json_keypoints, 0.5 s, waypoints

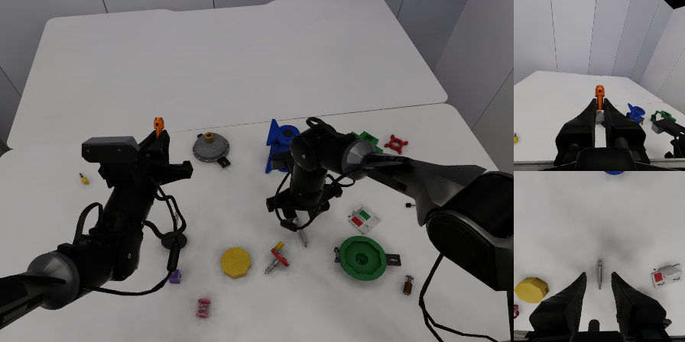R 375 -83 44, 1 2 -100, 13 -99 -2, 39. L 430 162 245, 97 -23 -9, -21 -96 17, 9. Camera 14 44 688, 60 -6 -80, -10 -99 0
{"right": {"points": [374.0, -85.5, 163.9, 371.1, -54.3, 44.4, 378.8, -112.4, 43.4]}, "left": {"points": [313.5, 189.5, 256.1, 426.7, 148.0, 247.3, 432.9, 176.1, 242.4]}}

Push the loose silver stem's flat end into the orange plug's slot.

{"right": {"points": [373.6, -88.4, 162.9, 369.8, -58.9, 43.0, 377.2, -116.6, 42.7]}, "left": {"points": [313.6, 189.6, 256.0, 427.7, 152.4, 246.5, 432.0, 171.7, 243.2]}}
